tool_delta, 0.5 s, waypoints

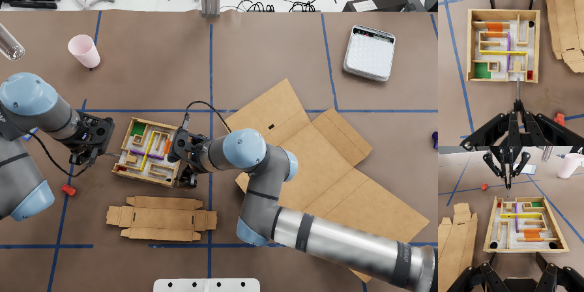R -101 782 230, -53 84 12, 23 0 97, 88. L -336 747 261, 0 100 0, -20 0 -98, 11. Camera 792, 1 94 35, 100 -1 0

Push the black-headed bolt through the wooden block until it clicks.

R499500500500500500500 L503498518500500501489
